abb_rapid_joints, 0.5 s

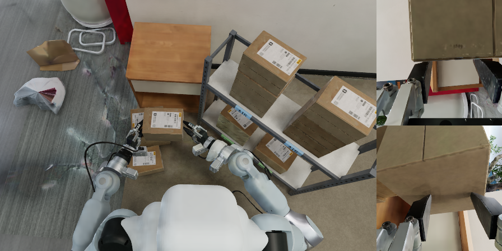R joints -64 53 0 121 -47 8 -18, 434 42 452, 61 78 -15, 23 1 97, 47. L joints 103 -54 -44 -130 49 -7 12, 433 225 449, 91 -36 -21, -22 0 -98, 47. Camera 46 26 1519, 34 0 -94, 3 -100 1
T_ROB_R: MoveAbsJ [-63.6,52.6,-0.1,121.3,-46.9,8.0,-18.0], vmax, fine, tool0;
T_ROB_R: g_MoveTo 47.1;
T_ROB_L: MoveAbsJ [102.6,-53.8,-44.3,-130.0,49.5,-7.2,12.4], vmax, fine, tool0;
T_ROB_L: g_MoveTo 46.7;

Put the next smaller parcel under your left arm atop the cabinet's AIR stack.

T_ROB_R: MoveAbsJ [-53.3,48.5,11.9,129.6,-29.2,1.8,-33.0], vmax, fine, tool0;
T_ROB_R: g_MoveTo 47.3;
T_ROB_L: MoveAbsJ [73.3,-41.8,-39.4,-133.6,31.4,0.2,34.2], vmax, fine, tool0;
T_ROB_L: g_MoveTo 46.3;
